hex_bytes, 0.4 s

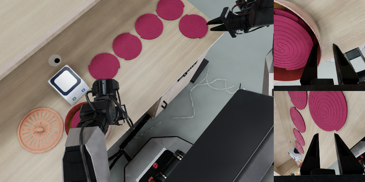R 293 784 528, -63 71 33, 63 71 -32, 26. L -90 813 168, -4 99 13, 96 0 26, 26. Camera 856, 0 95 31, 100 0 0

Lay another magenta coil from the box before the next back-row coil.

7D27BB7C7800800800C1B7F87F880D800800800C01
